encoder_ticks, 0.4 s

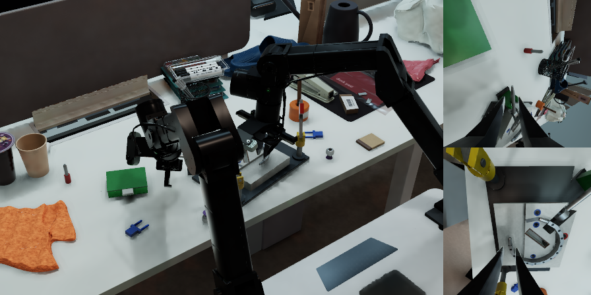R joints 38 129 118 -74 -4 -64, 355 -11 74, -1 10 -99, 98 20 1, 19. L joints -9 108 72 -12 19 -66, 472 168 71, 54 -42 -72, 56 -46 69, 23. Camera -506 682 918, 67 -44 -60, -56 -83 0
2486,3521,3389,1203,2005,1325,19,1942,3276,2864,1908,2267,1297,23

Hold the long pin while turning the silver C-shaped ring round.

2487,3522,3360,1233,2004,1326,20,1931,3312,2883,1933,2257,1286,24
